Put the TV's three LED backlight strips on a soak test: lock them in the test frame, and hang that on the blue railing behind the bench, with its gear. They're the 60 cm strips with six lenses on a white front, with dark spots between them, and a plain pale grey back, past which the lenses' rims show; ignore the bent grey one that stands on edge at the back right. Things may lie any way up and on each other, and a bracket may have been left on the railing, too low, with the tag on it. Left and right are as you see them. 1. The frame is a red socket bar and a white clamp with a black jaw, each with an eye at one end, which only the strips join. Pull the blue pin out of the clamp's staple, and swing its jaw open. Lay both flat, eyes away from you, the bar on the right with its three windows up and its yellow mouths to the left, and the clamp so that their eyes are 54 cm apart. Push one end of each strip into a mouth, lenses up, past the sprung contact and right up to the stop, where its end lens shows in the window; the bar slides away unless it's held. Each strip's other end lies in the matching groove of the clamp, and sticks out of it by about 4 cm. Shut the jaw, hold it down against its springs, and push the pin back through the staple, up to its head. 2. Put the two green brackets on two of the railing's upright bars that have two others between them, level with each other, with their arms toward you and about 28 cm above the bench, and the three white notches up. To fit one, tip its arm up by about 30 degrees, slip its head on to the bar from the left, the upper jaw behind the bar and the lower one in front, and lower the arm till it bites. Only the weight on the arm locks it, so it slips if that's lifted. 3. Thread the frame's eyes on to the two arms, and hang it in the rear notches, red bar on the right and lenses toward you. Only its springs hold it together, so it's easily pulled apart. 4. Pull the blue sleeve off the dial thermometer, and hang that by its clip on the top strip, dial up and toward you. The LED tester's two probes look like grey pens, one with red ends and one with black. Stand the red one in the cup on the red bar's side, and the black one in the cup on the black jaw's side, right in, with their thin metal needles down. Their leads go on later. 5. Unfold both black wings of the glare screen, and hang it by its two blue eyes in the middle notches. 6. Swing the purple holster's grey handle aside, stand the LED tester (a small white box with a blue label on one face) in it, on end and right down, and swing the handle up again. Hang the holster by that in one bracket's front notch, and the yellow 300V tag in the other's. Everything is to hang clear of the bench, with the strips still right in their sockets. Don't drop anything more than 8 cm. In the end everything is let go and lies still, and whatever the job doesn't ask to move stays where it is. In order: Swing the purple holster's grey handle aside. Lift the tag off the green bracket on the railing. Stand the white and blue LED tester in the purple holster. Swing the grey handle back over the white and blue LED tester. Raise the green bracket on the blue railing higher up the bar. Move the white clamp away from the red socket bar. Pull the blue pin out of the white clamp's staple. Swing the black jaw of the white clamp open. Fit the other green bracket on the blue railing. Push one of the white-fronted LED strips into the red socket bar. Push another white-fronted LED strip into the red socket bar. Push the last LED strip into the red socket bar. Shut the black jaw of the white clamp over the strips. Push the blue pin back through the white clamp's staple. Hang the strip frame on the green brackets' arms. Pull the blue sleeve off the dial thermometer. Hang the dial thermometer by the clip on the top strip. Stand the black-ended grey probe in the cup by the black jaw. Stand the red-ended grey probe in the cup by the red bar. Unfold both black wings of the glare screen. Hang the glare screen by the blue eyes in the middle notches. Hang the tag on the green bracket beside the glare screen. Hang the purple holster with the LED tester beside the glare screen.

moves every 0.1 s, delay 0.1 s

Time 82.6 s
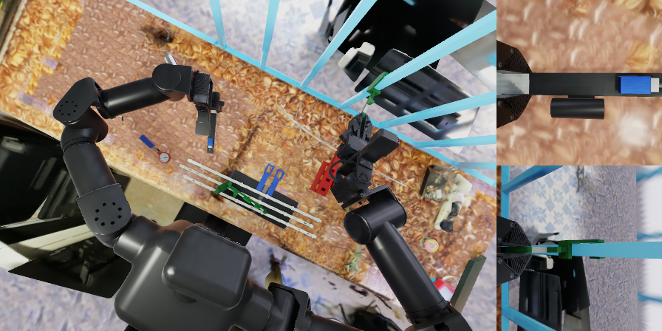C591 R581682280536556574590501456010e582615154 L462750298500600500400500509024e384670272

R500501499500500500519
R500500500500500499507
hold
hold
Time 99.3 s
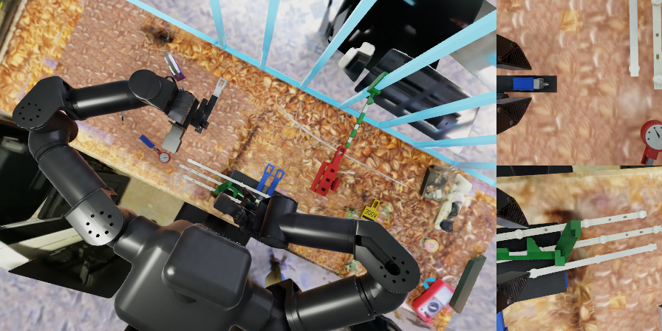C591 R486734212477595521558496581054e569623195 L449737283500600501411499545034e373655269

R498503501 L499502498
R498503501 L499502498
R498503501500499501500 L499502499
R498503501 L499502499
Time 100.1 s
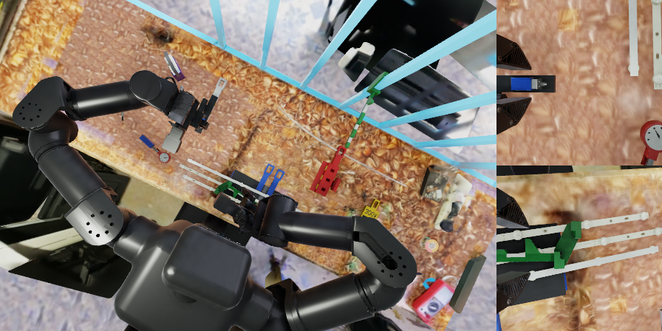C591 R486736212476595521557496582054e569625196 L449738282500600501411499545034e373656269

R498502501e502507500
Re503506499
R498500501
hold
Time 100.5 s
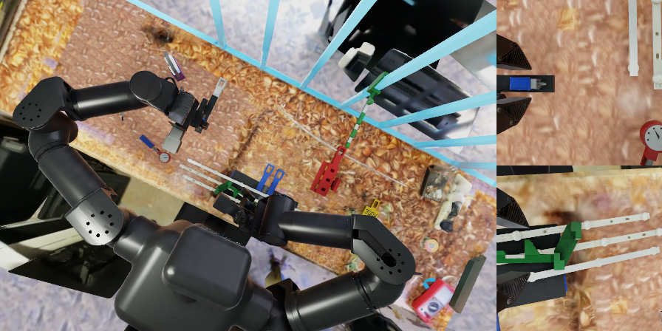C591 R485737212476595521557497582054e570627197 L449738282500600500410499545034e373656269

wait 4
R499503502 L500502500
R499506502 L500504500
R498508501 L500506500
R498508500 L500506500
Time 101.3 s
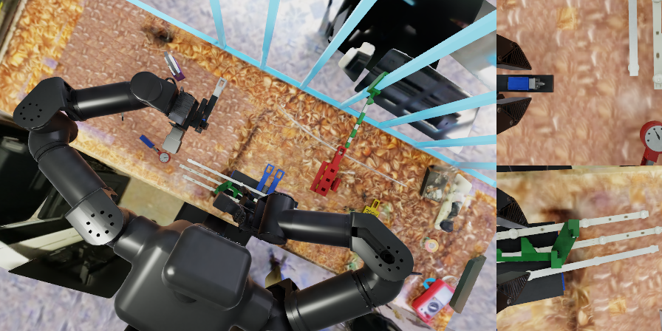C591 R485738213476595522558496582054e569628198 L449739282500600501410499545034e373656269

R498507500 L500505500
R499506500 L500504500
R499505500 L501503500
R498505500 L501503500
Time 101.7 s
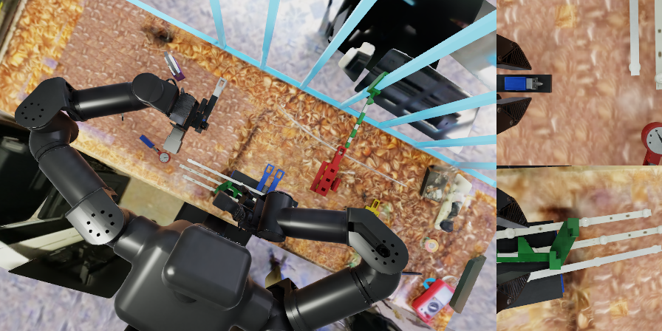C591 R484740213476595521558496582054e569630199 L449741282500600500410499545034e373656269

R498505500 L500503500
R499505500 L500503500
R499504500 L500503501
R499503500 L500503501
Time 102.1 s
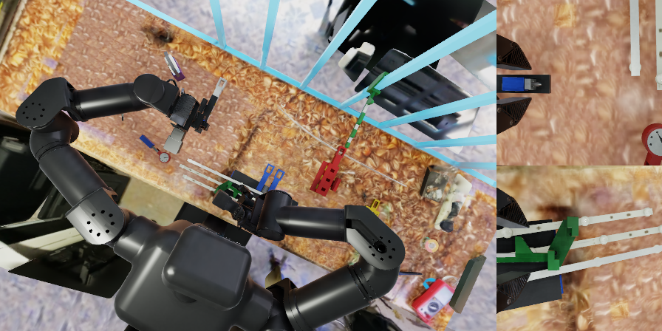C591 R484742214476595521558496582054e568631200 L449742282500600500410499544034e373657269

R499503500 L500502500
R499503500 L500502500
R499503500 L501502500
R499503500 L501502500
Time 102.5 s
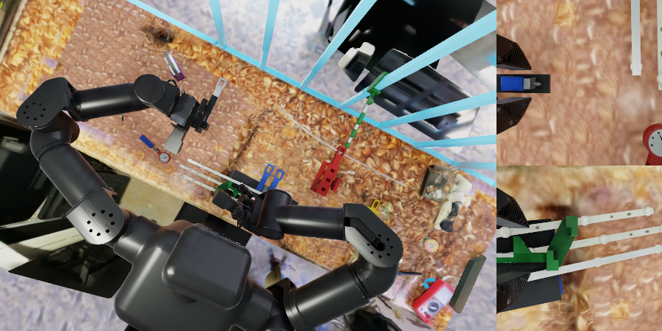C591 R484743214476595521558496582054e568633200 L449743282500600500410499545034e373657269

R499503500e502507500 L500502500
R499503500e502507500 L500502501
R499503500 L500502501
R499503500 L500502501
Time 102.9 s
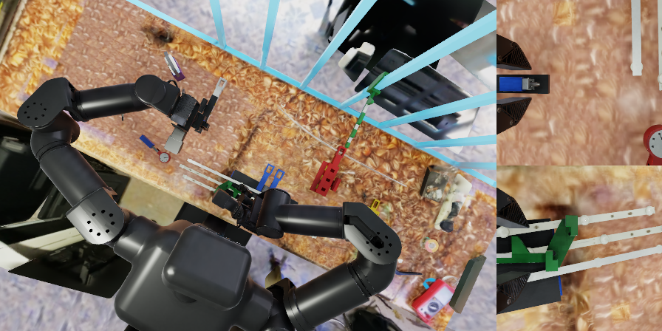C591 R483744214476595521558496582054e568634200 L449744282500600501410499544034e373657269

R500503500 L500502500
R500503500 L500502500
R500502499
R499501498
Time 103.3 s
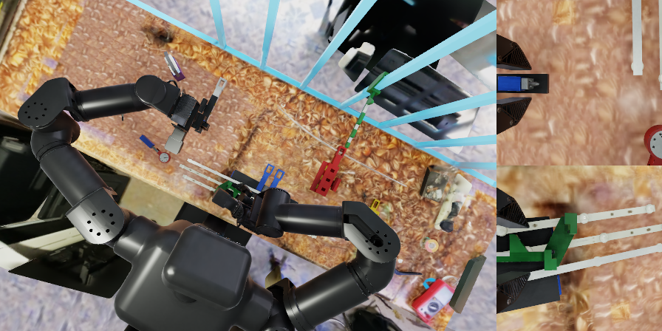C591 R483745215476595522558496582054e568635201 L449744282500600500410499545034e373657269

hold
hold
L501500500500500500466
L501500500500500500466
L500500500500500500476
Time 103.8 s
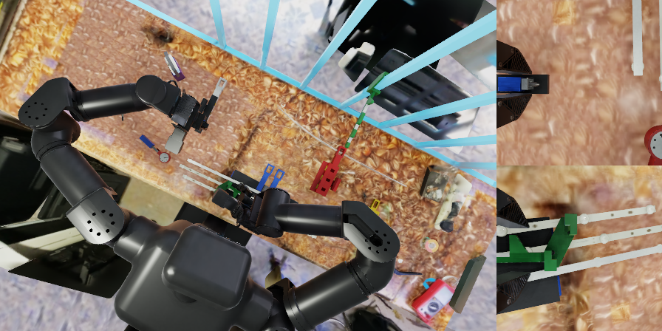C591 R483745215476595521558496582054e568635201 L449744282500600500410499545018e374657270

L500500500500500500483
L500500500500500500483
L500500500500500500483
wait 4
L501500502
L502500504
L502500506
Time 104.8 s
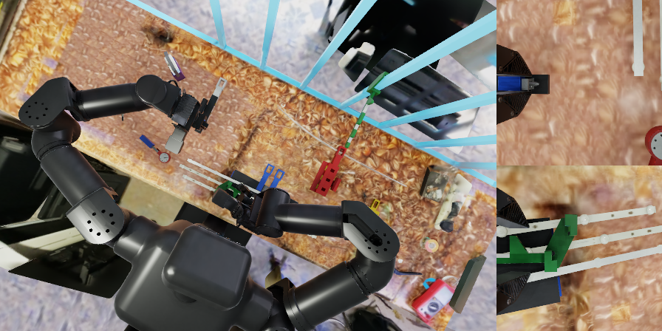C591 R483745214476595521558496582054e568635201 L449744282500600500410499544017e374657270

L502500506
L502500505
L502500504
L501499503
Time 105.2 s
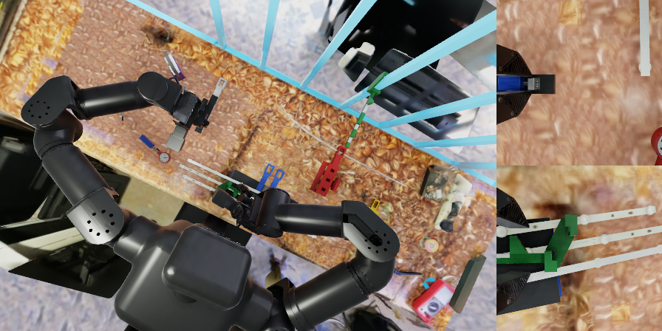C591 R483745214476595521558496582054e568635201 L450744284500600500410500544017e375658271

L501499503
L501500503
L501499503
L501499503
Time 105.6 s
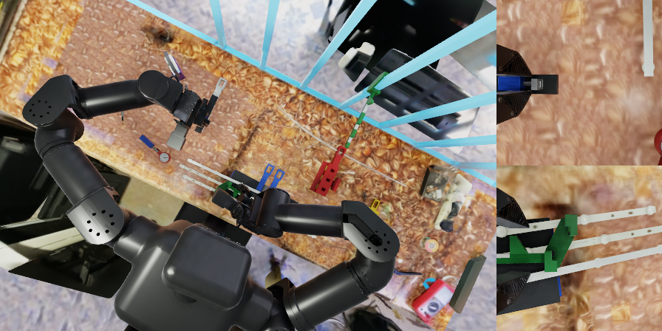C591 R483745214476595521558496582054e568635201 L451744285500600500410500544017e376658271

L501499503
L501499503
L501499503
L501499503
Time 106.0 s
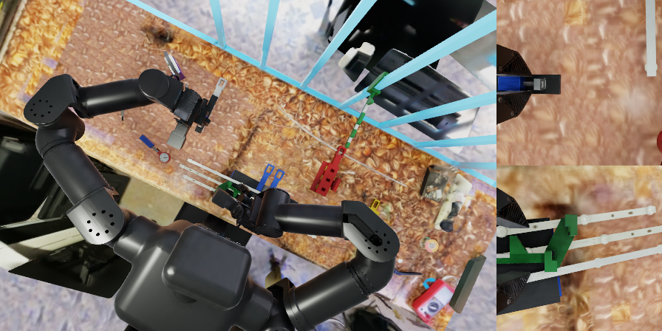C591 R483745214476595521558496582054e568635201 L451744286500600500410500544017e376658271

L501499503
L501499504
L501499504
L501499503
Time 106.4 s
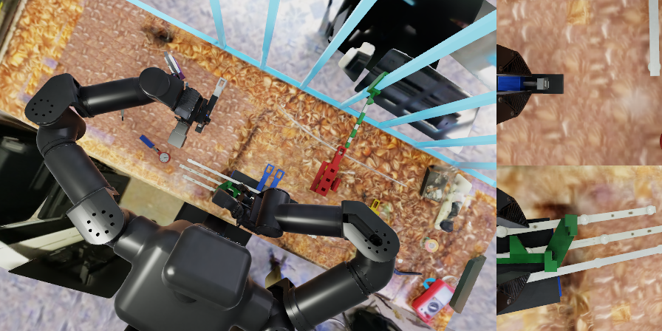C591 R483745214476595521558496582054e568635201 L451744287500600500410500544017e377658272

L501499501
hold
hold
hold
L495482499
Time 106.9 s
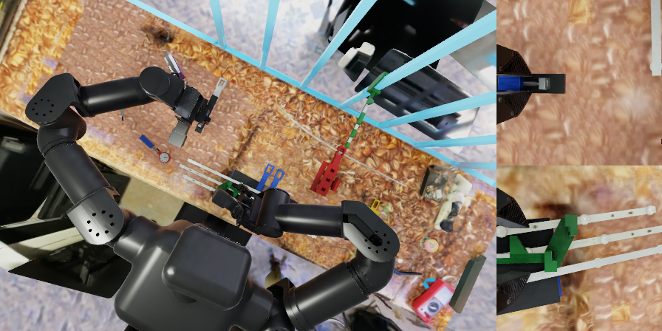C591 R483745214476595521558496582054e568635201 L452744287500600500410499544017e376657271

L489465496
L487474498
L486491498
L485500495
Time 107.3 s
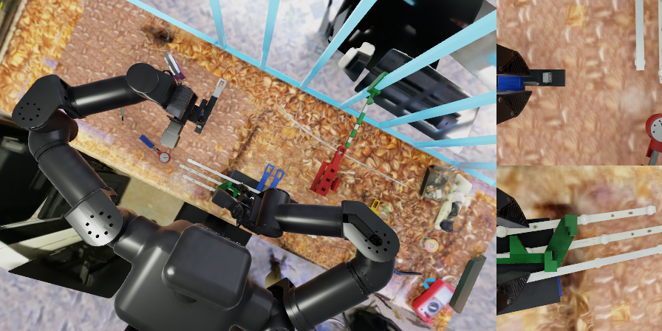C591 R483745214476595521558496582054e568635201 L447736286500600501410499544018e372655269

L485501494
L485501494
L485501494
L487501495
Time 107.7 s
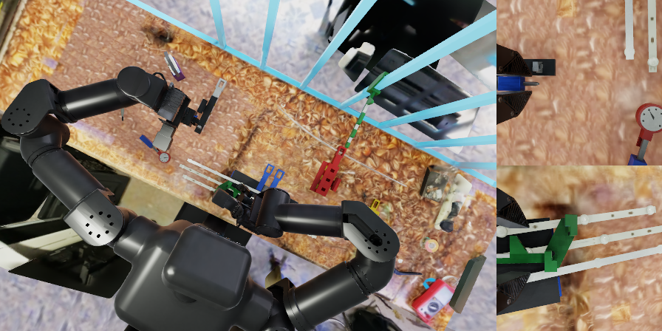C591 R483745214476595521558496582054e568635201 L442736284500600501410500544018e368653266

L487504495
L487507495
L486508494
L486508494
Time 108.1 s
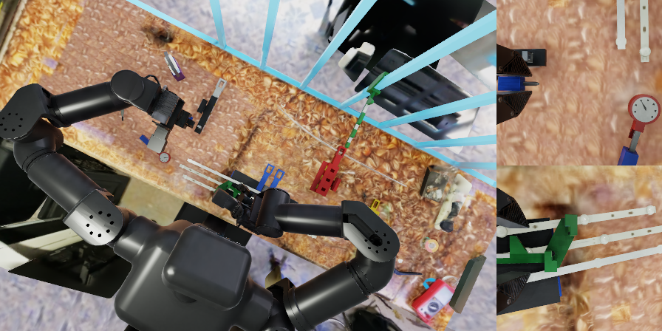C591 R483745214476595521558496582054e568635201 L437738282500600501410500544018e364652263

L487508494
L488507494
L489506494
L492504496
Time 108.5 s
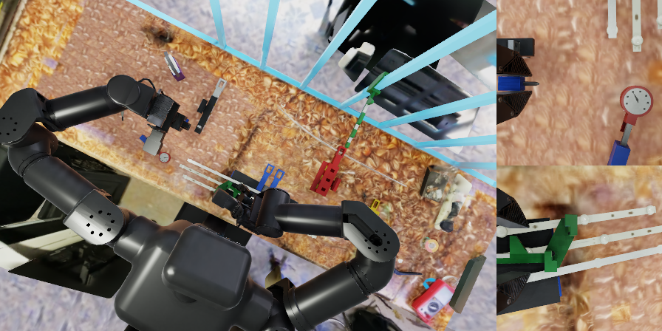C591 R483745214476595521558496582054e568635201 L433740281500600501410499544018e362652260

L494506497
L496507497
L496508497
L496508498
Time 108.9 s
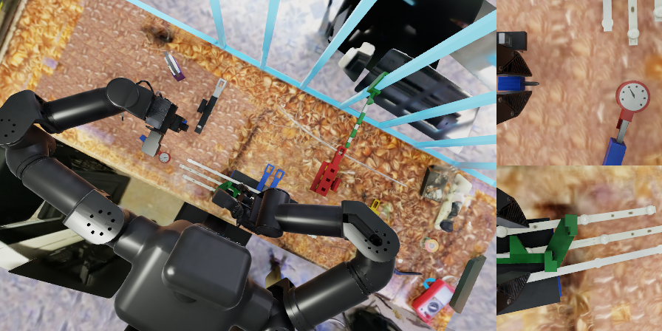C591 R483745214476595521558496582054e568635201 L431743280500600501411499545018e361652259

L496507498
L496506498
L497506499
L497505499
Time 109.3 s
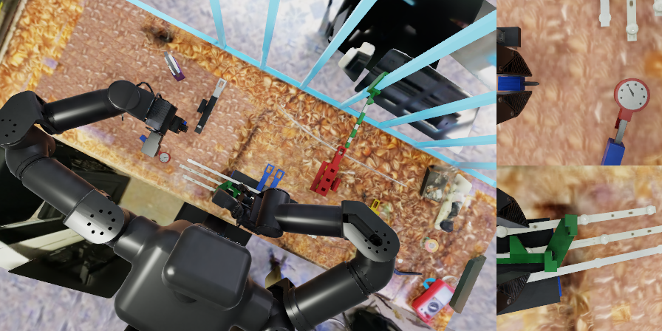C591 R483745214476595521558496582054e568635201 L430745280500600501411499545018e360652259

L497505499
L497504499
L497504499
L498504499
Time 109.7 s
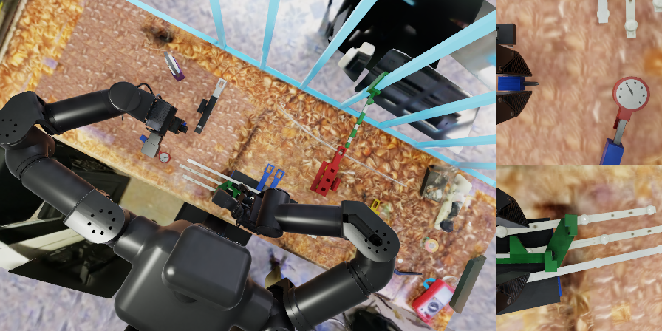C591 R483745214476595521558496582054e568635201 L429747279500600501411500545018e360652259

L498504499
L498503499
L498503500
L498503500
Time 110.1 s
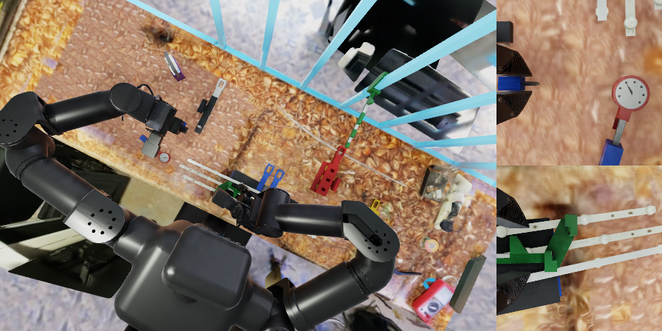C591 R483745214476595521558496582054e568635201 L429748279500600501411500545018e360652258

L498503499
L498502499
L498502499
L498503499
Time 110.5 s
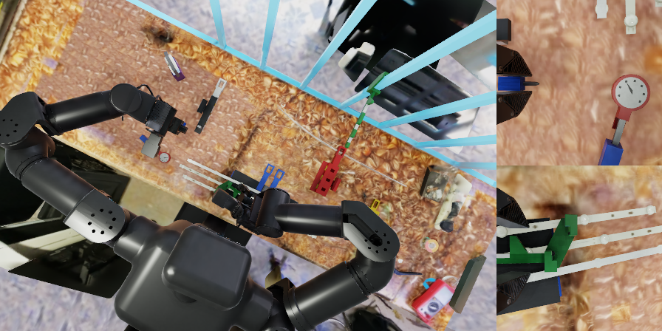C591 R483745214476595521558496582054e568635201 L429749279500600501411499545018e360652258

L498503499
L498503499
L498503500
L498502500
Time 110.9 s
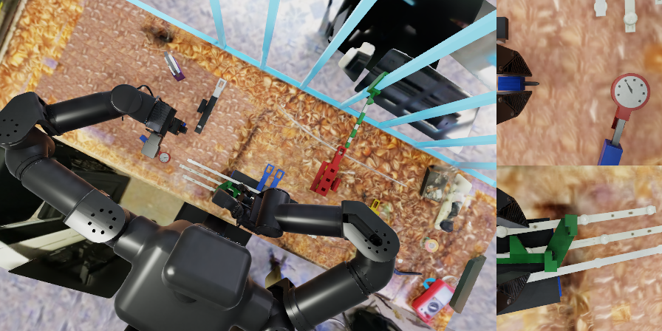C591 R483745214476595521558496582054e568635201 L428750279500600501411500545018e360652258

hold
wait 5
L500500500499500499515
L500500500499500499515
L500500500500500500513
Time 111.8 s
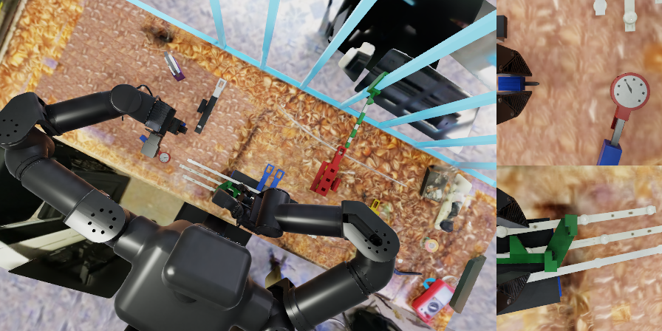C591 R483745214476595521558496582054e568635201 L428750279500600500410501544026e360652258

L501499500500500500505
hold
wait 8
L501482499502497499500
L502464498504494498500
